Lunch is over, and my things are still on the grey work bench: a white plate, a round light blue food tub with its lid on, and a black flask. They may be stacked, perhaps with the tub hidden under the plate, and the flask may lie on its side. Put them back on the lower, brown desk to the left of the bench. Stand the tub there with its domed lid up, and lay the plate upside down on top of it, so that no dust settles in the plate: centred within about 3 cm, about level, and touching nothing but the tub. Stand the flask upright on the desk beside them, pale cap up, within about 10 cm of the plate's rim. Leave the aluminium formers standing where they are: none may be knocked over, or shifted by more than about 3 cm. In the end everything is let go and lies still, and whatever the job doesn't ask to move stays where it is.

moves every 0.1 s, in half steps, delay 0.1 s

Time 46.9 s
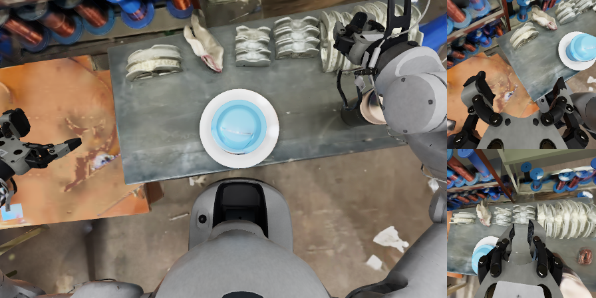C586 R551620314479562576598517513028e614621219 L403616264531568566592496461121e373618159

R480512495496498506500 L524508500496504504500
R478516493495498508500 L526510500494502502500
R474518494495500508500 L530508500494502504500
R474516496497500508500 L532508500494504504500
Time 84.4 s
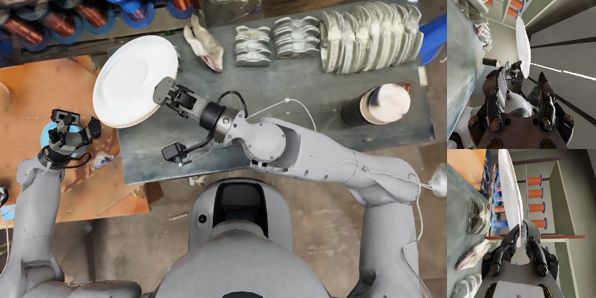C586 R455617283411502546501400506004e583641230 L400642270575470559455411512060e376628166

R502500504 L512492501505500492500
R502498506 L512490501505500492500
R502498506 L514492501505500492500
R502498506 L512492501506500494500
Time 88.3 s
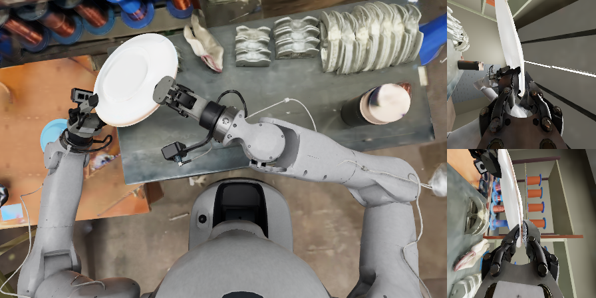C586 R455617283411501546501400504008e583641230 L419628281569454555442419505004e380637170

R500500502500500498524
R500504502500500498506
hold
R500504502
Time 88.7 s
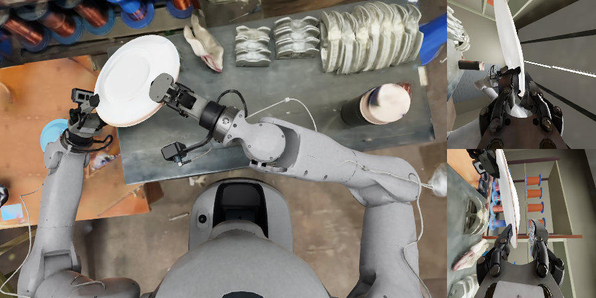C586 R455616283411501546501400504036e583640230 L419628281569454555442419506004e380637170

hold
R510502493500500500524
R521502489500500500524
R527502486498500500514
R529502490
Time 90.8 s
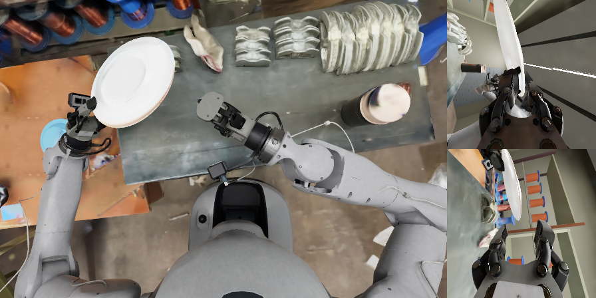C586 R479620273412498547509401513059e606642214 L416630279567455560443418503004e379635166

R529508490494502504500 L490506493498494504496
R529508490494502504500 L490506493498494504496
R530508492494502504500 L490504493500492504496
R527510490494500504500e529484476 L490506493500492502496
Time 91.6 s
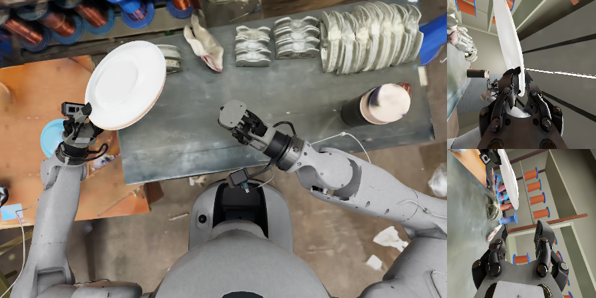C586 R489622270413496549516403520059e615638204 L411632276562459567446416499004e379633160

R527508490496500504500 L490506493498494504496
R527510490496500504500 L490506493498494504496
R529510490494502504500 L490506493500494504496
R529510490494502504500 L490506493500492502496
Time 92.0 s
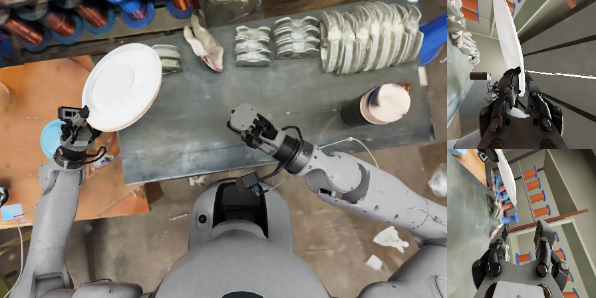C586 R495624268413494549520405523059e619636199 L408633275560461570448415497004e379631157

R529508490494502504500 L492506493498492502496
R526508492 L494506492498494502496
R523508491496500502500 L492504493500494504496
R525508490494500504500 L490504493500494504496
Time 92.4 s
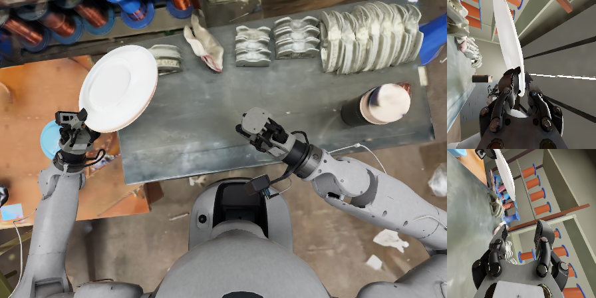C586 R500625266414493550523406526059e623632194 L406635274556462574449414495004e379631154

R529508490494502504500 L490506493498494502496
R529510490494502504500 L490506493498494502496
R527510490494500504500 L490506493500492504496
R527510490494500502500 L490506493500492504496
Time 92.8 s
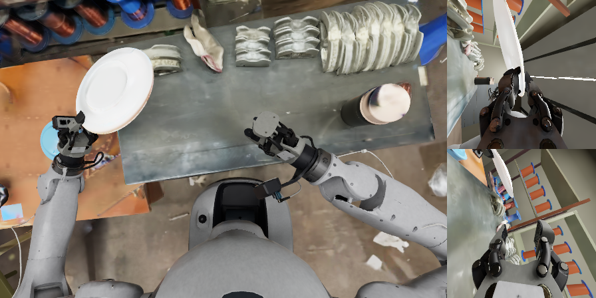C586 R505626264414491551527408530059e627627189 L404636273553464577451413493004e380630152

R529508490496502502500 L491506491498494502496
R525508490496502502500 L492504493500494502496
R523510491494500502500 L492504493500494504496
R525508490494500504500 L492506493498494504496
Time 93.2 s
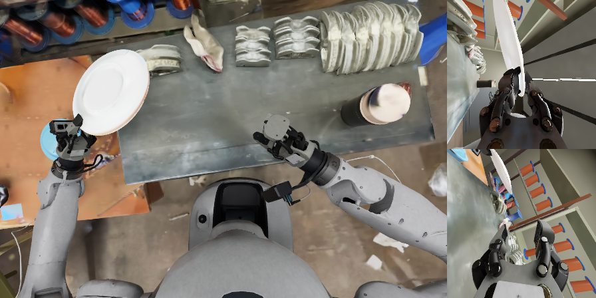C586 R510627262415491551529410532059e629623186 L402637271550465579453412492004e381629149

R529508490496502504500 L490506493500494504496
R529510490494502502500 L490506493500492502496e509506485
R527512490494502502500 L488506493498492502496
R527510490494500504500 L490504493498494502496
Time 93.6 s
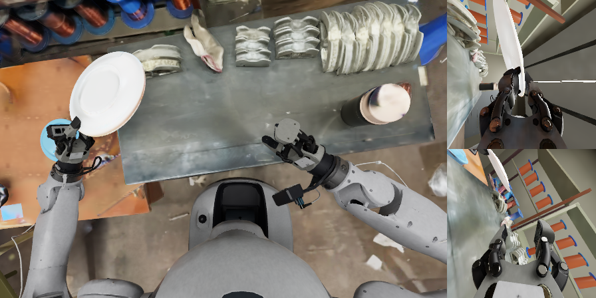C586 R515628261416490553532412535059e631616182 L399638270547467582455411490004e382629147

R527512488494500504500 L490504493500494504496
R526512492496502502500 L492504493500494504496
R526512492494502502500 L492506493500494502496
R527510490494502502500 L492504493500494502496
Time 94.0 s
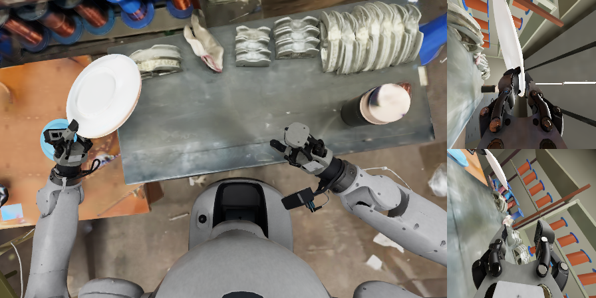C586 R520630259416488553536414537059e633611179 L397639268543468584457410488004e383629144

R527512490494500502500 L490506493498492504496
R527512490494500504500 L490504493498492504496
R530512492494502504500 L492504493500494504496
R529512490494502502500 L492504493500494504496
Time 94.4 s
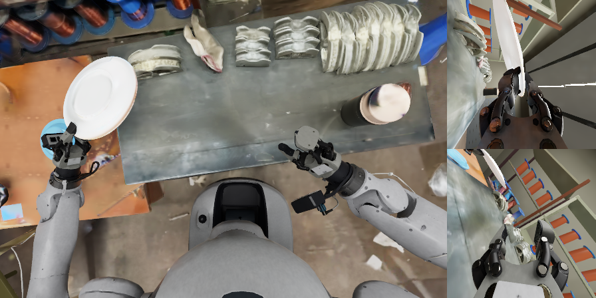C586 R526631257417487554539417540059e633605176 L394641267540470587459409487004e384629141

R529512490494502502500 L490506493500492502496
R526510492494502502500 L490504493500494502496
R526510492494502502500 L492504495498494502496
R528510492494502502500 L490504495498494504496
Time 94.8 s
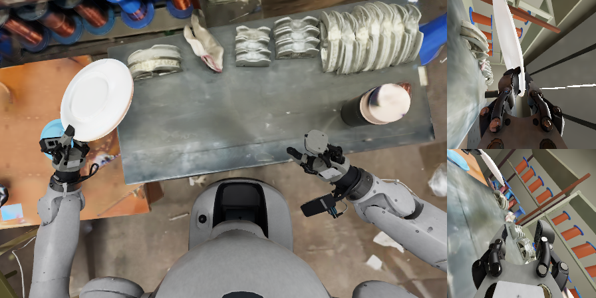C586 R531632255417487555542420543059e633599174 L392642266536471589461409486004e385628139

R530512492494502502500 L492506493500494504496
R530512492494500504500 L490506493500492504496
R530512492494500504500 L490506493500492502496
R530512492494502502500 L489504491500494502496
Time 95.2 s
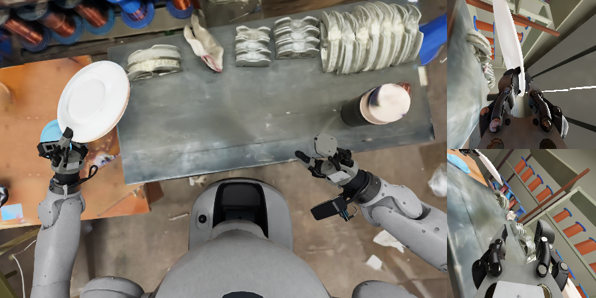C586 R536634253418486555544423546059e633595173 L389643264531473591464408485004e386628137

R527510490494502502500 L490504493498494504496
R526508492494502502500 L492502495498494504496
R526510492496502502500 L492502493500494504496
R528510492496502502500 L492504493500494504496
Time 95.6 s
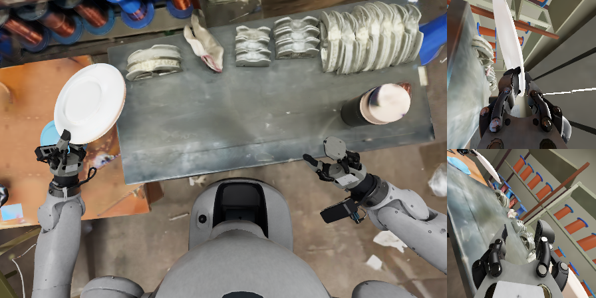C586 R541635251419485557547426548059e632591172 L387644263528474593467407484004e387627135

R530510492494502504500 L490506493500494502496
R529510490494502504500 L490504493500494502496
R529512490494502502500 L490504493500492504496
R530510492494502502500 L490504493500492504496
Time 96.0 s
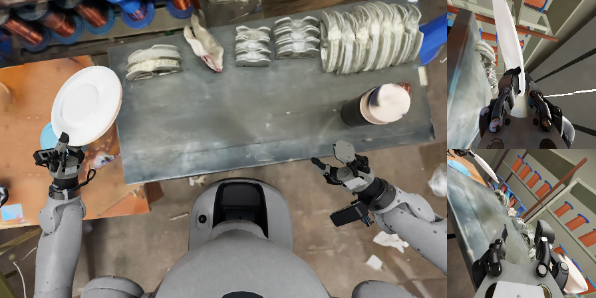C586 R547636249420484558550429550059e632588171 L384646262524475594469407483004e388627134

R530510492494500504500 L492504493498494502496
R526510492494500504500 L492504495498494502496
R526510494494502502500 L492504495500494504496e511506491
R528510492492502502500 L490504493500494504496
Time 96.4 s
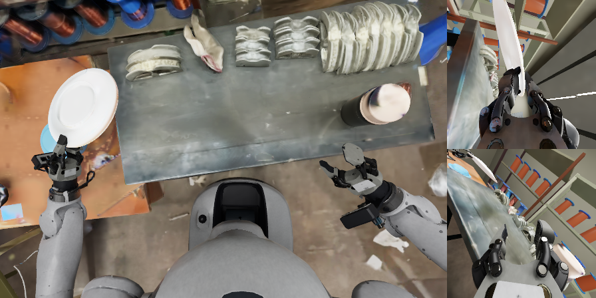C586 R553638248421484559553433553059e631586170 L382647260519477595472406483004e390627132

R530510492492502502500 L488502493500492504496
R530510494492502502500 L488504493500492504496
R530510494492502504500 L490504493500492502496
R530510494494502504500 L490504493498492504496
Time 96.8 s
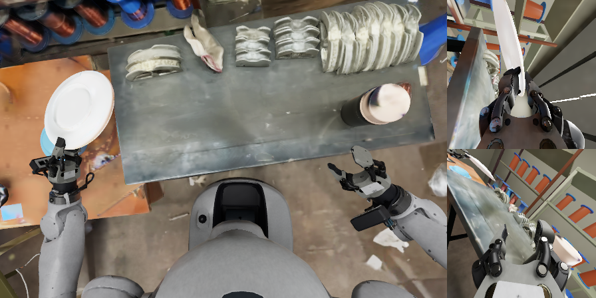C586 R558639246422484560555437555059e631584169 L379648259514477596474405481004e391628130

R530512494494502502500 L490504493500494504496
R522510495 L494502494
R522508499494500502540 L492504495500494502496
R526508500490500505540 L490506493498492504496
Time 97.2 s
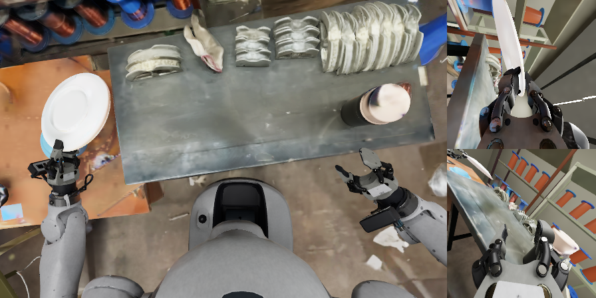C586 R563641245422484561557441557073e631583169 L376649257510478597477405481004e393628129

R530510502490502503540 L489506491498492504496
R530510502490502503529 L489504491500492504496
R530510502490502503517 L490504493500492504496
R530510502490502503506 L490506493498494504496
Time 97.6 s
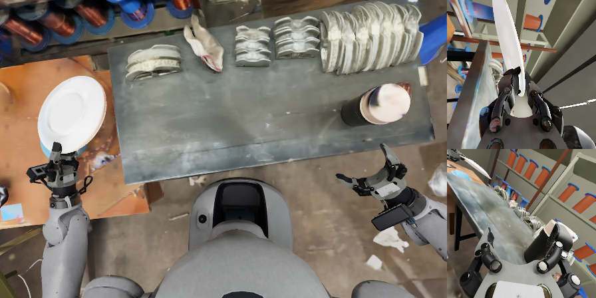C586 R569643246423487563559447561120e630582169 L374651256504479598481404481004e394628127

R526510500492502502500 L492504493500494502496
R526510504492502502500 L488502493500492502496
R528510506490502503500 L490504493500492504496
R529510508490504501500 L490504493500494504496
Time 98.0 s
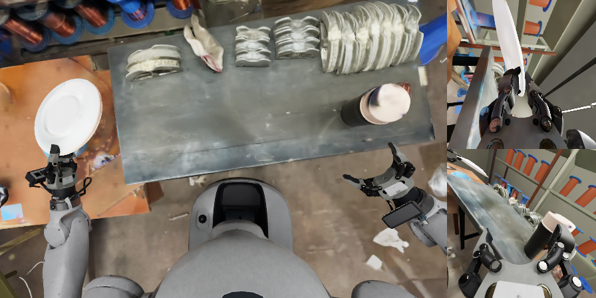C586 R574645247424489565561453563120e630582168 L371652254499480598484403480004e395628126

R529508508488504501500 L490506493498492504496
R528510506488502503500 L487508491498492504496
R531510508490502503500e501504488 L489504491500492504496
R527508508492502502500e501506488 L488504493500494504496
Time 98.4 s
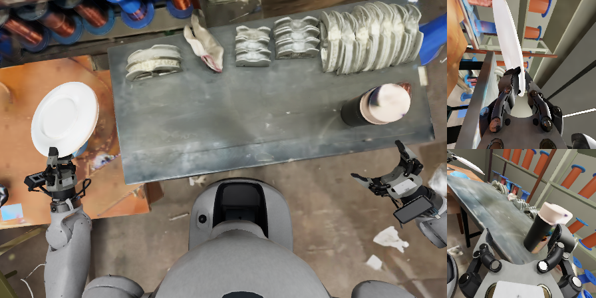C586 R580647248426493567563459566120e630581168 L368653252494481598487403480004e396628125

R525506508492502502500 L490506493500494502496
R525508508490502503500 L487506491498492504496
R527508510490502501500 L487508491498492504496
R529508510490502501500 L490506493500492504496
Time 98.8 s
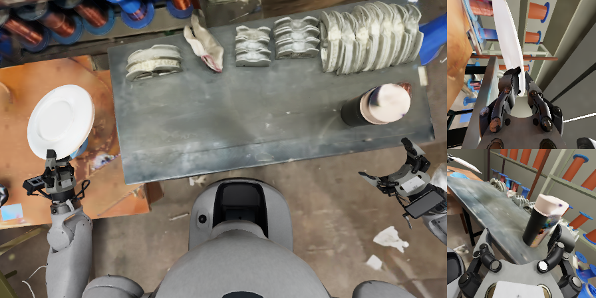C586 R584648249427496568564465568120e630581167 L366655251490482598489402481004e397628124

R529508508490502503500 L488504493500492504496
R529510508490502503500 L488506493498492502496
R527508508490502503500 L490506493498494502496e516512495
R525508508490502503500 L492506493500494504496e516514495
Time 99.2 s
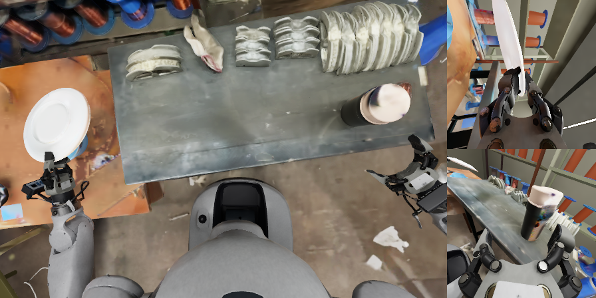C586 R591650251428500569566472570120e630582167 L363657249484484597492402482004e399629124

R525510508490502503500e501508492 L488506493502492504496
R527510510490502503500e501510492 L486510493500492504496
R527508512490502503500 L485512491498492504496
R527510512490502503500 L485510491498492502496
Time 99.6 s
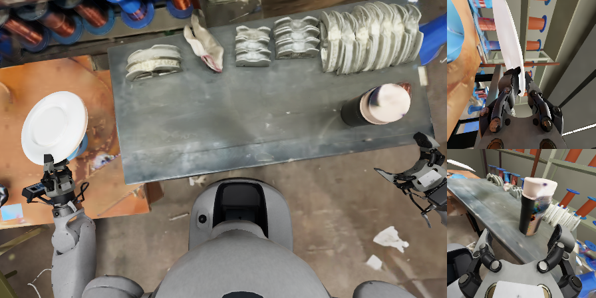C586 R595652253428504570567478571120e630583167 L360658247479483596496402482004e401631123

R527508510490502503500 L487510491500492502496
R518508507492502501500 L492508495e514514501
R509508511494502500500 L490512495500496504496
R505510518494502502500 L484514493500492504496
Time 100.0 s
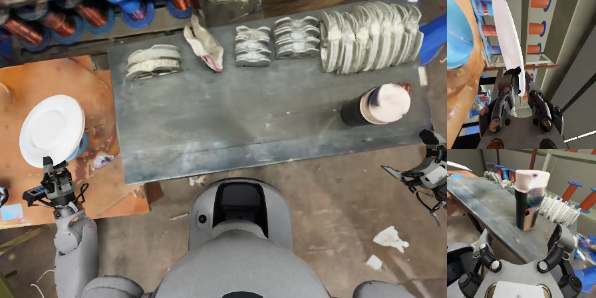C586 R600653255429507570569483571120e631583167 L357660246475483595498402482004e403633123

R505512520492500502500 L481516489500490504496
R505512520492500502500 L485520489498492504496
R505510520494502502500 L483520491498492502496
R501508514 L490512495
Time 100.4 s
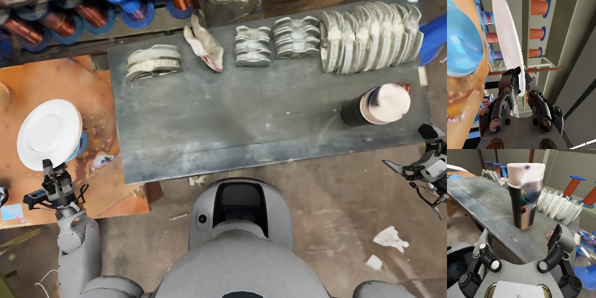C586 R601656259430510570570489571120e631586168 L353665243469484594501401484004e405635123

R493508512 L494510496500498502496e516520505
R487508515 L494512496500498504496e518522505
R485506517498500502500 L488512495502494502496
R487504517 L490508495
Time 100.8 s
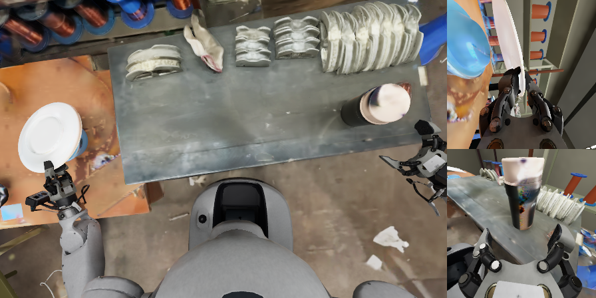C586 R600657262430511571570490571120e632588169 L351667242467484593503401484004e407638124

R487502513 L494510496500498502496
R487502513 L494510496498498502496
R489502511 L496508498500498502496
R489502511 L496508498e514516505
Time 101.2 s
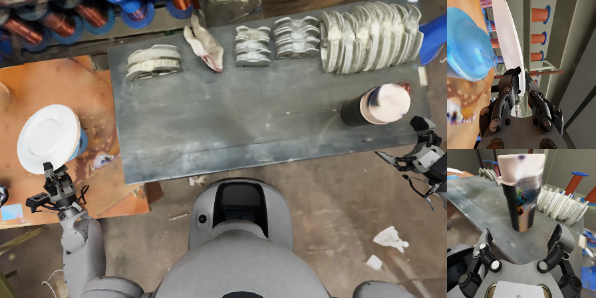C586 R598658264430511571570490571120e632590170 L349669241465484592504401484004e408639125

R491502511 L496508498500498502496e516518505
R491502511 L494504498
R493502508 L494502498500496502496
R493502508 L496504498
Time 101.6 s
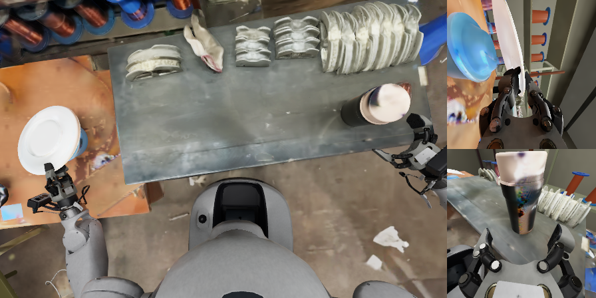C586 R596659265430511570570490571120e632591170 L348671240463484592505401485004e410641125

R493502508498500500500 L496504498
R493500508 L498504500
R491500509 L498504500500498502496e510514505
R490500507 L498506500e512516507
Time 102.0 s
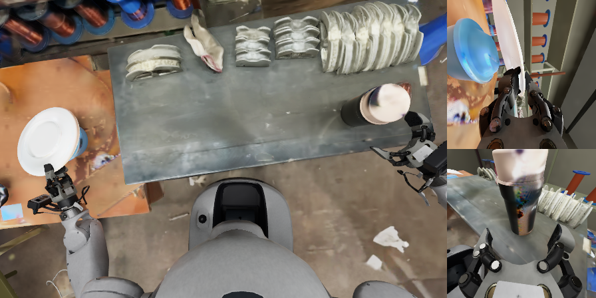C586 R595660267430512570570491571120e633592170 L347672240463484591505401485004e410642126

R490500507 L494506498
R491500509 L494504498500498502496
R491502509 L494502498
R492500506 L498500500
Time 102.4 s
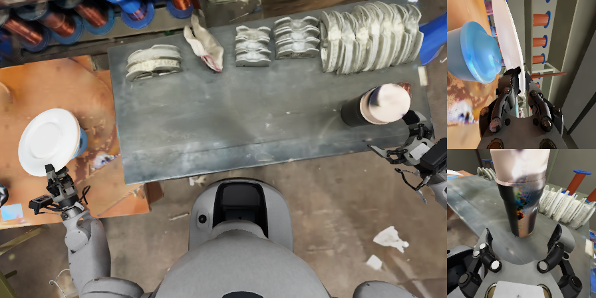C586 R594660268430512570570491571120e633593171 L346674239461485591506401486004e412644127

R496498502
L502498502e506508504
Le506508504
hold
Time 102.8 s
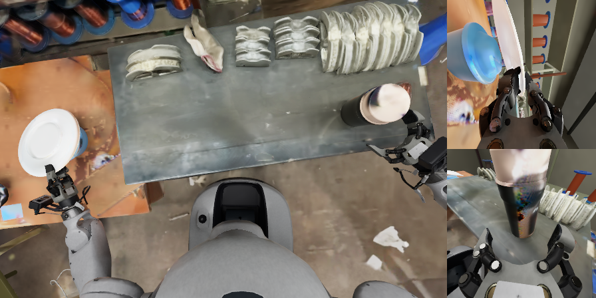C586 R593660268430511570570491571120e633593171 L346674239461484591506401485004e412645127

hold
hold
R496500504 L500500502
R494500506502500502500 L498502502
R492500506 L500506500
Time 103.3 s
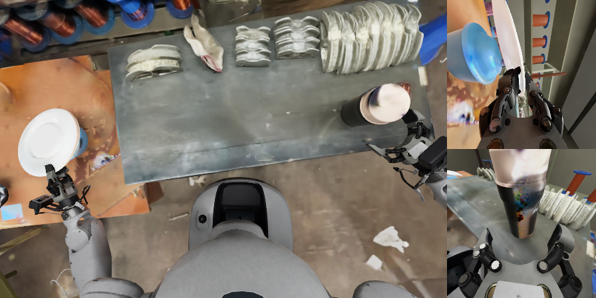C586 R593660269430511570570491571120e633594171 L346674239461484591506401485004e412645127

R492502506504500502500 L500506500
R493502508 L502508502
R492502506 L502508502e510514507
R494500506502500502500 L502508502e512514507
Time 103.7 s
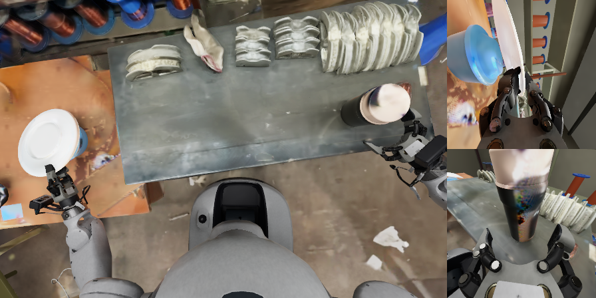C586 R591660270430509571570490571120e633596172 L346675239462484591507401485004e413646128

R492500506 L498506500
R493500508 L500506500
R493500508502500502500 L502508500502500500496
R492500506 L502510500
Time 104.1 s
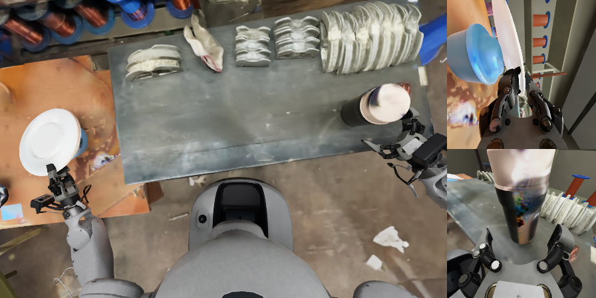C586 R590660272430507571570490571120e633597172 L345676239461483591507401484004e414648129

R494502506 L502510502
R494502506 L502508502
R495502508 L502508502
R493500508 L502508502e512512505
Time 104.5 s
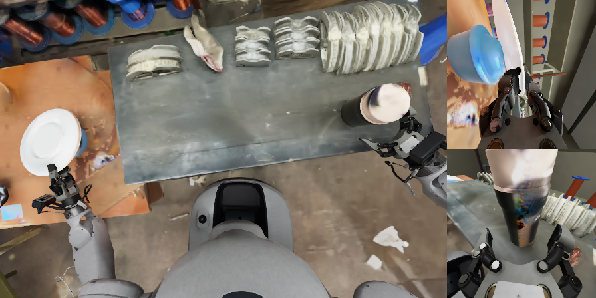C586 R589660273430507571570490571120e633598173 L345677239461483590507401484004e414649130

R493500508 L502508502e514512507
R492500506 L500508498
R492500506 L500506498
R492500506 L500506500
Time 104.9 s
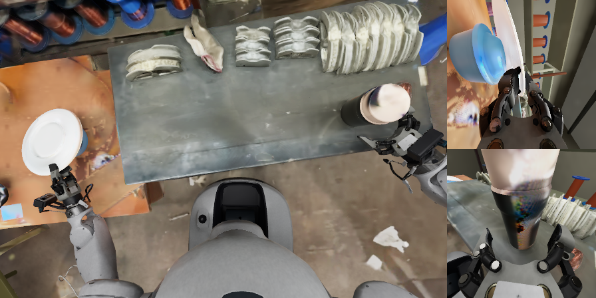C586 R587660274430507571570490571120e633599173 L345679239461483591507401484004e416650131

R490500507 L500506502
R490500507 L502508502
R491500509 L504508502
R493500508 L504508502e512512507
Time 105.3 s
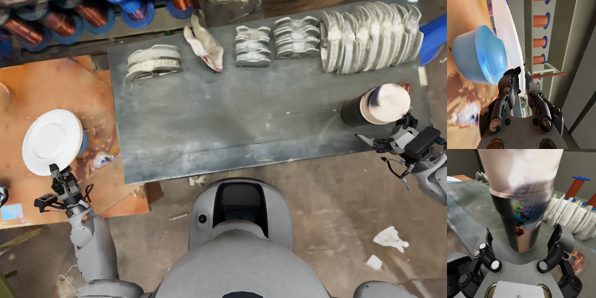C586 R586660276430507571570490571120e633600174 L345680239461483590507402484004e416651132

R492500506 L502508502e515512509
R492502506 L498506500
R492500506 L500506500
R490500507 L502508500
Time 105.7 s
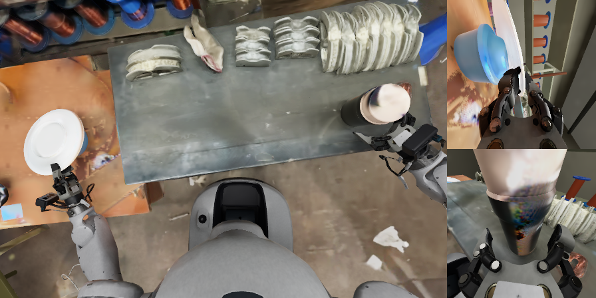C586 R585660277430507571570490571120e633601174 L345680240461483591507402484004e417652133

R491500509 L502510500
R491500509 L502510500
R492500506 L504508502
R492500506 L504506502500500500514
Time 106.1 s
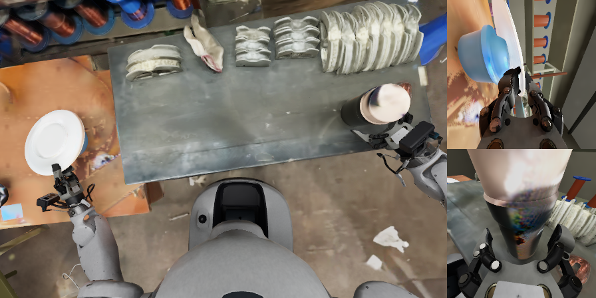C586 R583660278430507571570490571120e633602175 L345682239461483591507401484004e417653133

R492500506 L504504502500500500514e512510507
R492500506 L502506500500500498511e514510507
R492502506 L500506498
R491500509 L500508500
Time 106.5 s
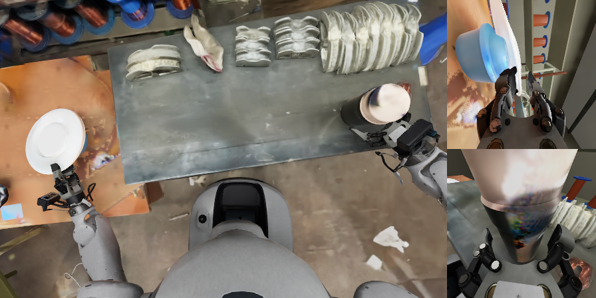C586 R582660279430507571570490571120e633603175 L345682240461482590507402483017e419654134

R493500508 L502508500
R496500504 L502506500498500500522
L502506500500500500522
L502506500500500500536
